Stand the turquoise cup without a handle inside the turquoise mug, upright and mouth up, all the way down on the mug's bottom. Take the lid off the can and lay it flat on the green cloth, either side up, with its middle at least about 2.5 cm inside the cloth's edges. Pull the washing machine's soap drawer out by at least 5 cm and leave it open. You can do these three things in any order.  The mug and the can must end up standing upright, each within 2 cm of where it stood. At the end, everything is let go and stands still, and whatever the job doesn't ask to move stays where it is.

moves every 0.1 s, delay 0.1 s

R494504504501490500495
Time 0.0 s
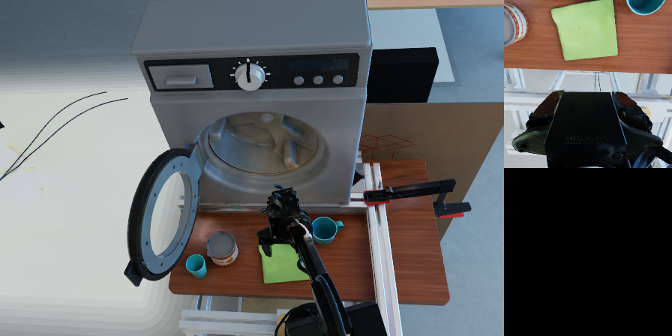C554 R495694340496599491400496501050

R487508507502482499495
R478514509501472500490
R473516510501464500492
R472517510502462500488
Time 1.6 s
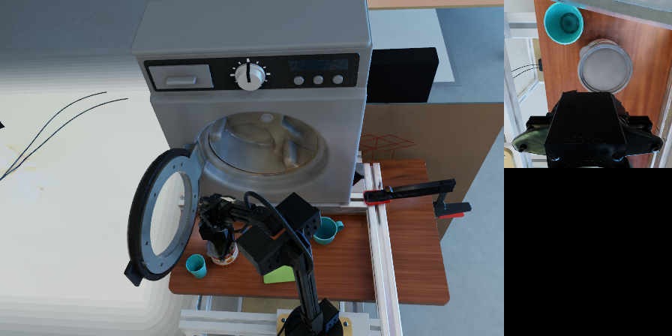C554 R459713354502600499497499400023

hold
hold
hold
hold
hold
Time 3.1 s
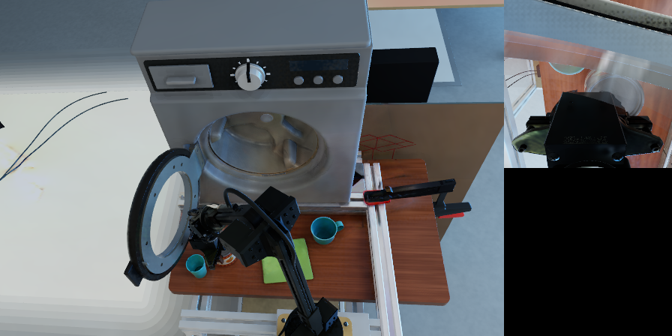C554 R453720353502600501498501400023

R502506498
R502506499
R502506498
R502506498
R502506498
R502506498
R502506498
R502506498
R502506498
R502506499
R502506498
R502504498499501499495
R502501498499501499495
R502502498499501499486
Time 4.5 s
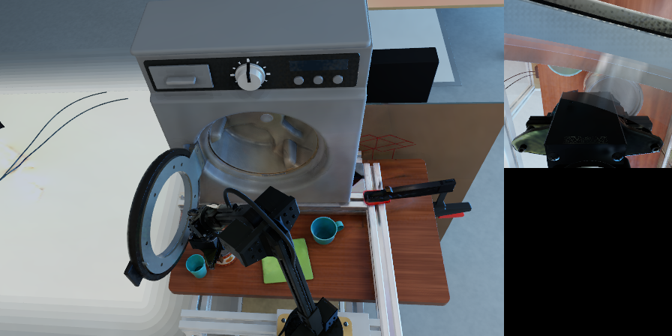C554 R453720353502600502498502400020

R503503497499501499487
R503503497498501499493
R504503498
R503503498
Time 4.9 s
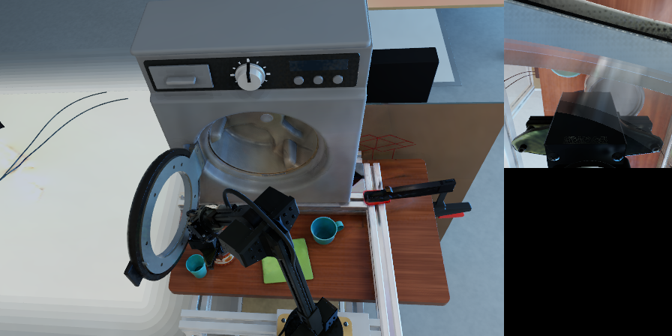C554 R452720353502600502498502400008

R504503498
R501495500500500500500
R499488501500500501500
R497479501
R497472501
R497479501
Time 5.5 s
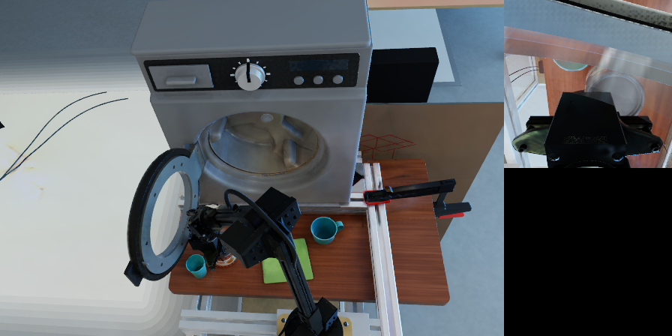C554 R454718351505600499498499400008

R496488503502501503500
R497493502
R497494502
R497493502
R497494502
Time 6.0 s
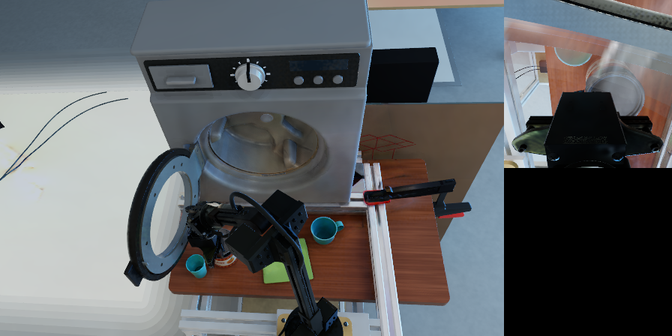C554 R454716352504600499498499400008

R498495502
R498497501
R499498501
hold
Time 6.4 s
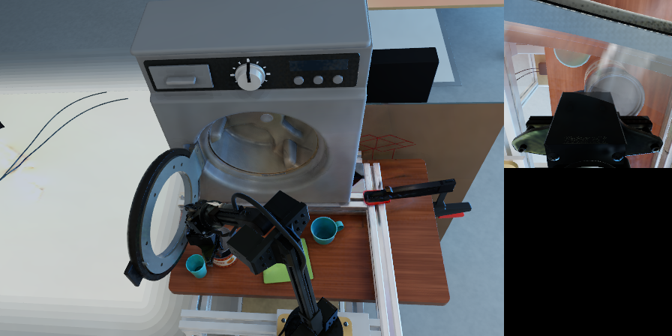C554 R453714352503600500498500400008

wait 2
R518500499500499500500
R536501497500498501500
R557503492500497500500
R570507490500496499500
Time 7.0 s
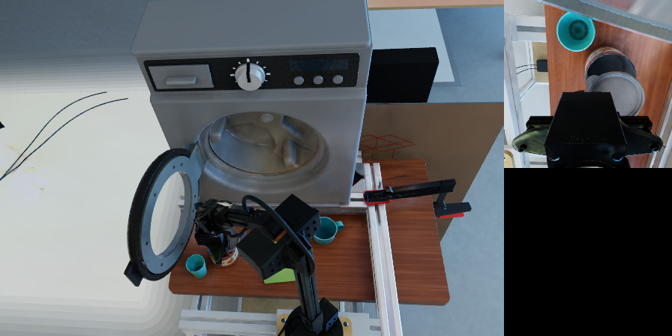C554 R460713351502600501503501400008

R568517488499497499500
R561527487498499499500
R543534488497500498500
R528537491497502498500
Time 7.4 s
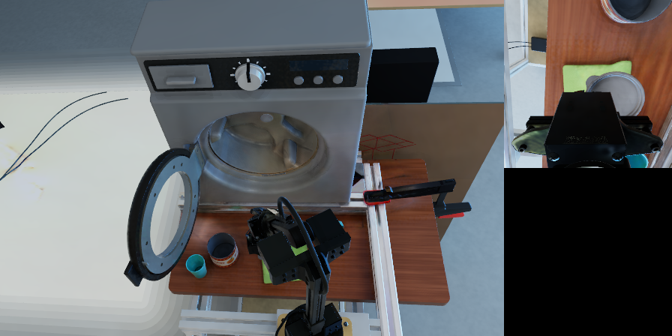C554 R483720348502600503511502401008

R514532492497500499500
R508524492497501499500
R504513494
R503506494
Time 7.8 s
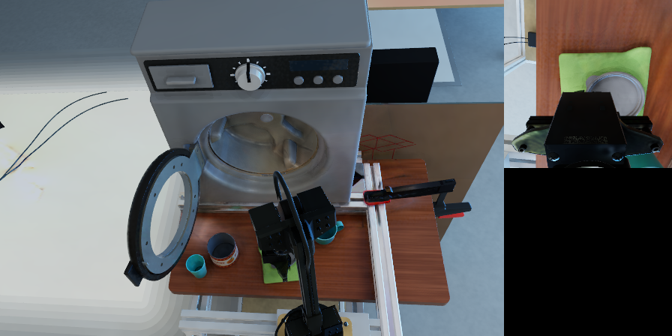C554 R488730348502600502511502401008

R503503495498500499512
R503502496499500499512
R503502495499500499508
R502502496
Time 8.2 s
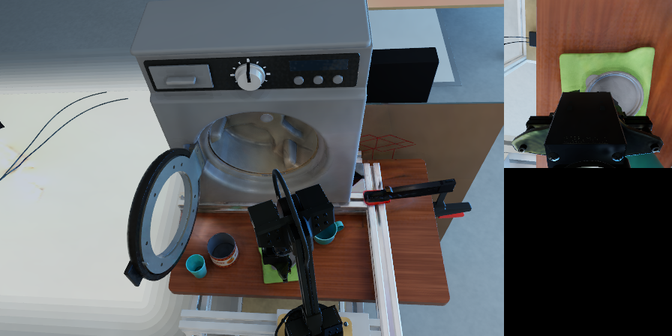C554 R488730347502600501511501401018

R501502497
R501501498
hold
hold
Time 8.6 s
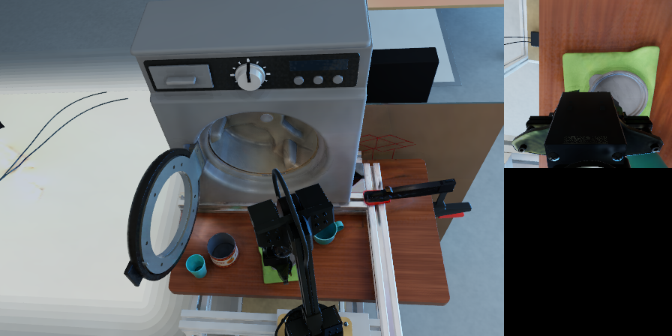C554 R488731347503600501510500401018

hold
R496487500501496499500
R492473499503493498500
R480475500511481494509
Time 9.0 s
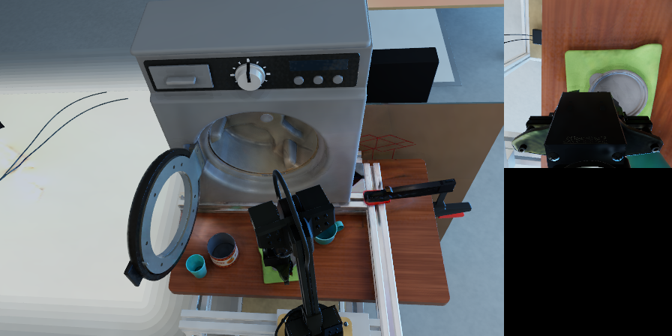C554 R489729346504600500511499401018

R467483500517469491509
R458491496516462488513
R457494496516462487509
R456494495516461486513
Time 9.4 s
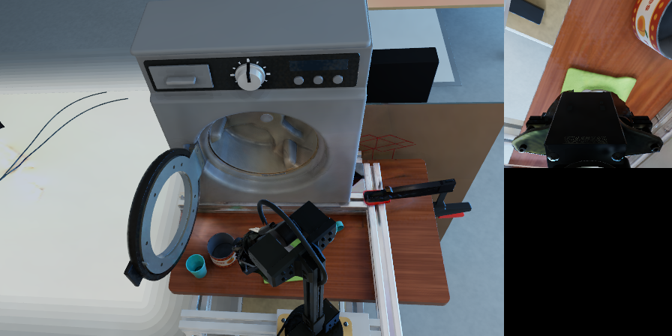C554 R477722345515596524548514413032

R457494493516462486509
R455492494517462488511
R455492493517462488507
R455492493516464487500
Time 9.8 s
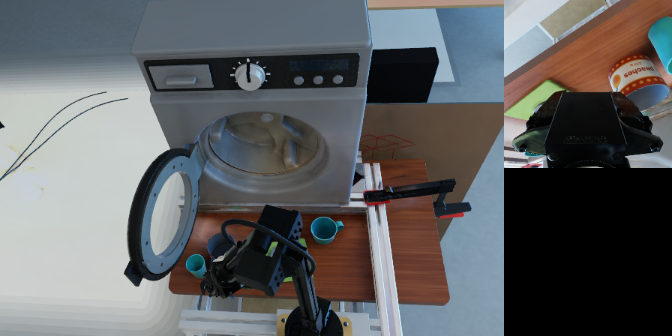C554 R463721341514584553587515453047

R456493492516464487500
R458493492516466488500
R461494492515468488500
R469495493511475492500
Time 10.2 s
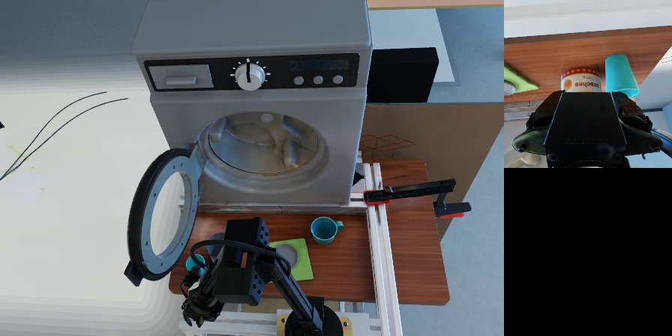C554 R448719338498569573600503500049

R477496494508482495500
R487497497505491497500
R492498498502497499500
R495498499
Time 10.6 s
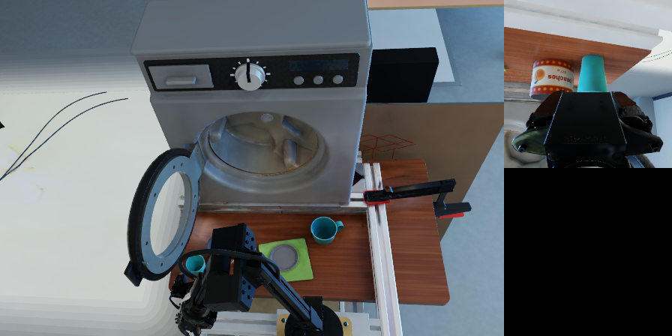C554 R443719337488563577598494520049

R495497499
R495497498
R496498498
R497498499
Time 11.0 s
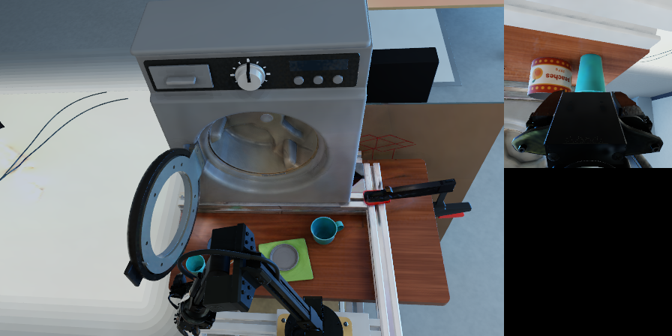C554 R442719337488562577598494521049

R498499499
R498499499
hold
hold
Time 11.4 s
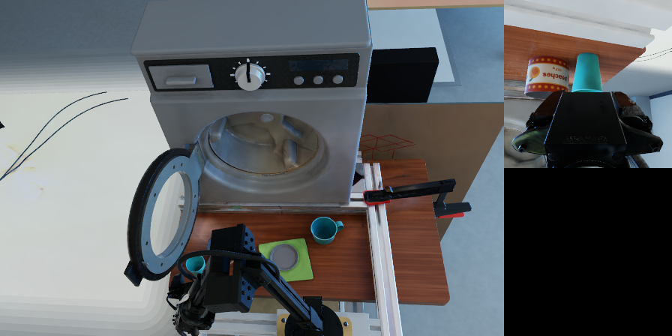C554 R441718336487562577598494521049

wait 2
R500505507499501501500
R499510514498502502500
R500512518
R501511521499503500500
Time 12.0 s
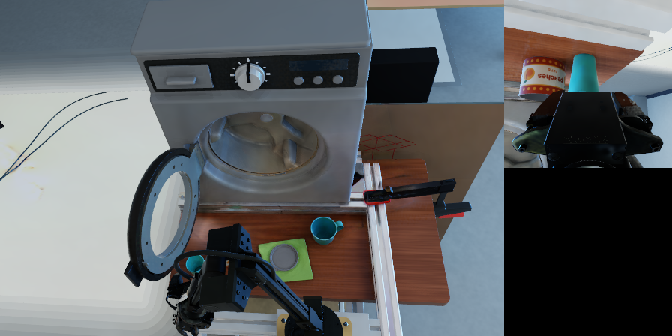C554 R440720338485562577597494523049

R500510520
R499509519
R501506512
R502503506
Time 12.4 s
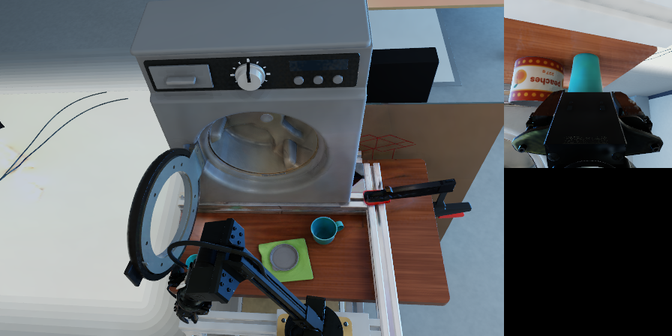C554 R439723344487562578597494522049

R502502503499501501492
R502502502499501501492
R502502502499501500487
R502502502499501500490
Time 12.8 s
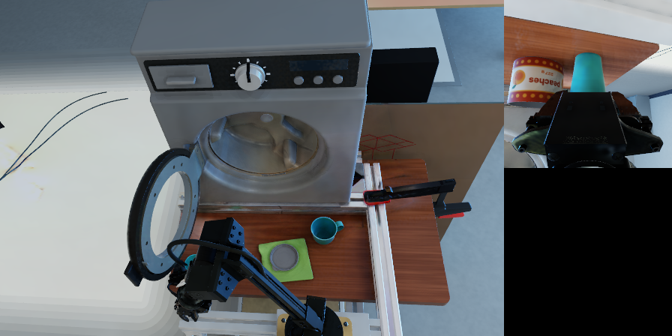C554 R439723345486562578598495522042

R502502502499501500491
R501501501499501500492
hold
hold
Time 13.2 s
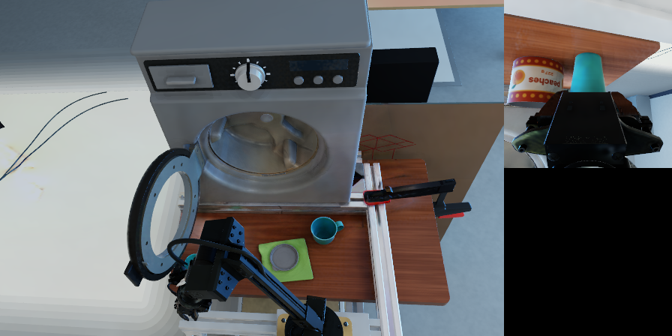C554 R439723345486562578598495521042

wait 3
R503494489501499500490
R505487478
R517484480502505501490
R526484484502508501490
R543484499502516500490
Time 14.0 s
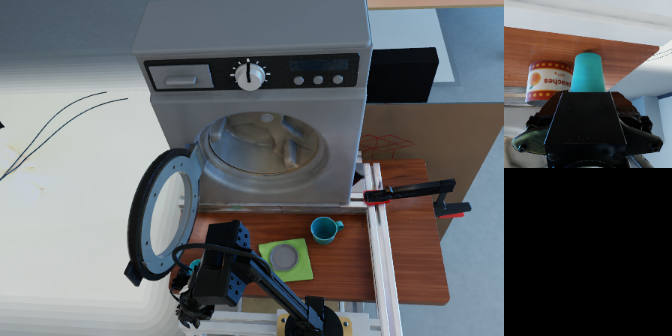C554 R444721341492563577599496514042

R554485508501520500490
R560485513501522500490
R564485515502523499490
R563486515501524499490
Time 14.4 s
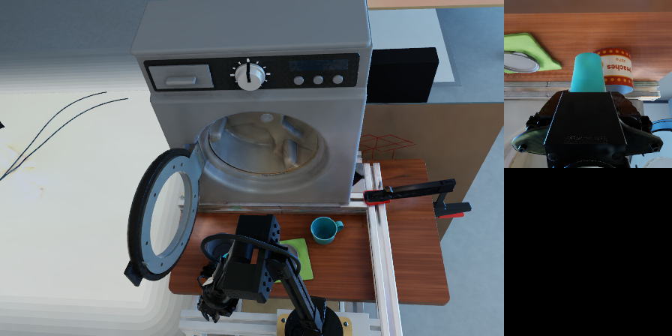C554 R463716344511563577599496489042

R563487514500525500490
R563487515501525501490
R564486515502525500490
R558486515502523500490
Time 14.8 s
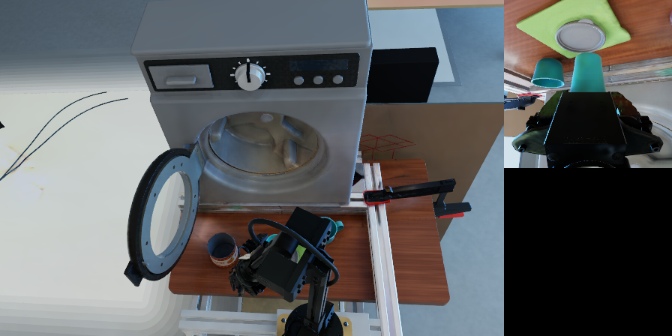C554 R488711351537563568589496455042

R551485516503521501490
R539488511503516500490
R529491507502512500490
R513494504501505500490
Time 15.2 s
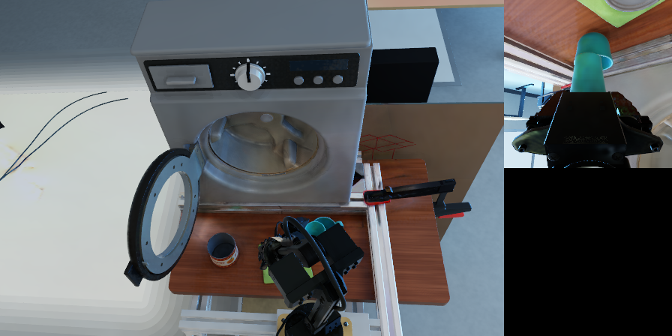C554 R507708356553563556575495434042

R504495504
R499496503
R499496503
R499496502
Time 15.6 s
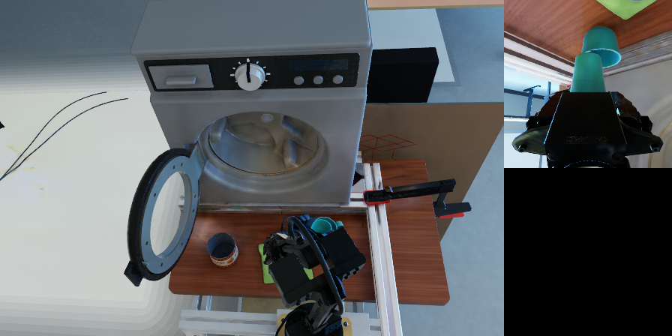C554 R509708356555563554573495432042

R499496502
R499497501
R500498501
hold
hold
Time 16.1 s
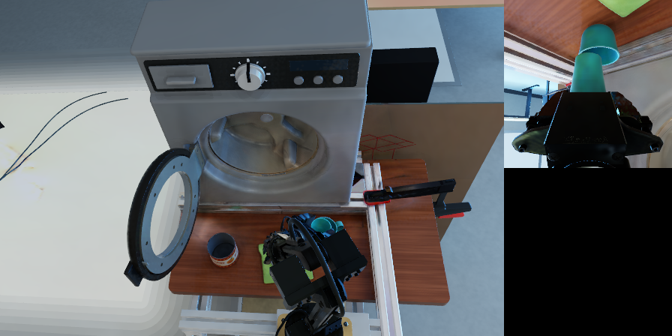C554 R509707357554563555573496432042

hold
R504504510
R508509520498501499490
R510516518498503499490
R510522513498503500490
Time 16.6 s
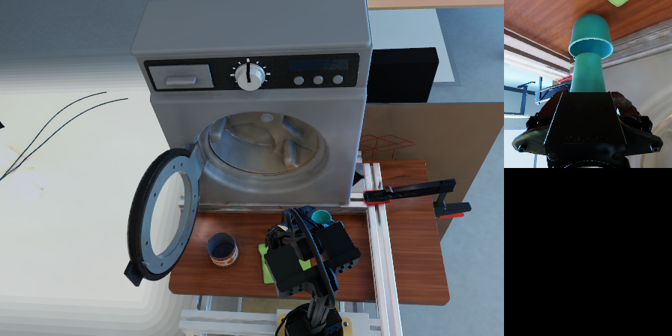C554 R510708362554561557575496434042

R508525502497502499490
R507526496497502498490
R504524495497502499490
R503521498498502499490
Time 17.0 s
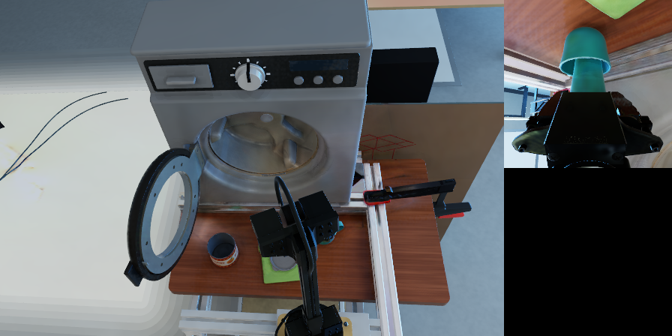C554 R511716365554562557574496433042

R502516499
R502513499499501499490
R501507501
R501504499
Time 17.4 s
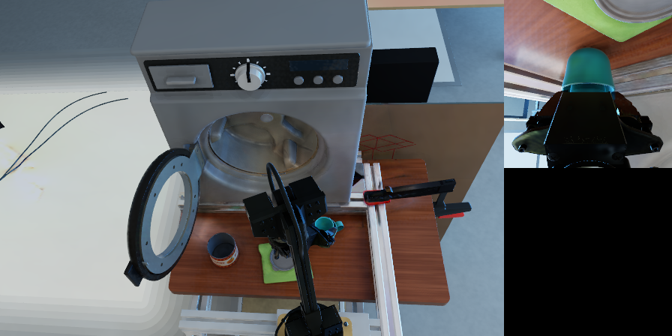C554 R512722365555562555574495433042

R502502499500501500514
R502501499500501500509
R501501498500500500506
R501502498
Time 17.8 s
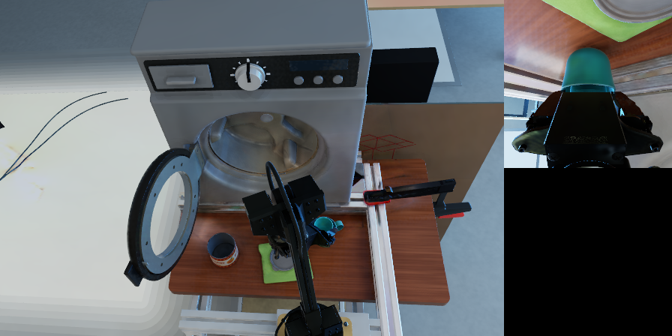C554 R512722365556561556574495432048

R502502498
R501502498
R501501498
hold
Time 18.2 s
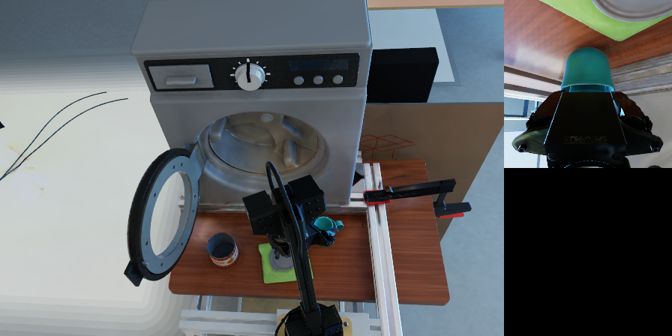C554 R512722366555561556574496432048

R494489493499500501500
R487477487499499502500
R480463492505499505500
R473455499509497506500
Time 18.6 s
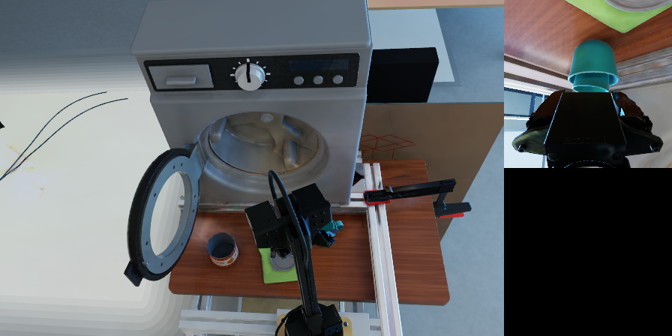C554 R511716363557562554571495430048

R467449505515498512500
R462445508519498517500
R458442510521498520500
R458441510521499521500
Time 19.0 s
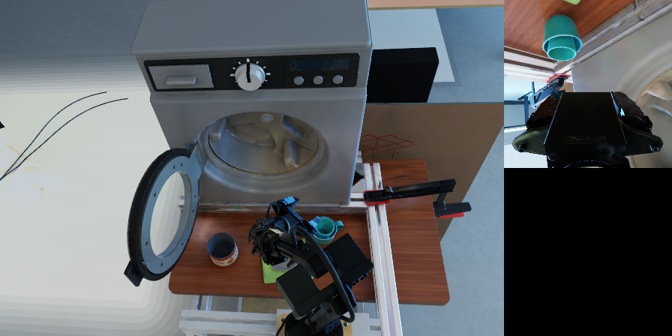C554 R499698363547560564570518431048

R459442510520498521500
R460442510520497520500
R459443509521497520500
R458444509521497521500
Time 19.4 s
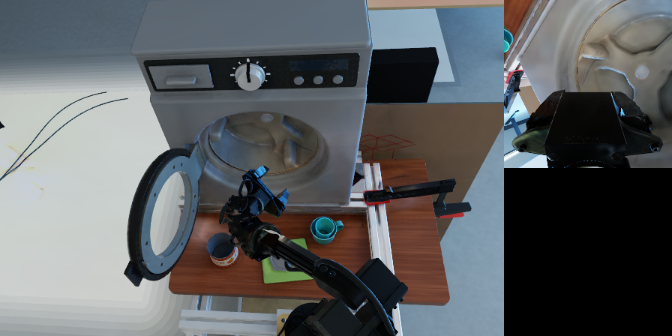C554 R484675369532551580561553442048

R457445508521497521489
R458445508521498521489
R459445507521498521485
R458447507521497521491
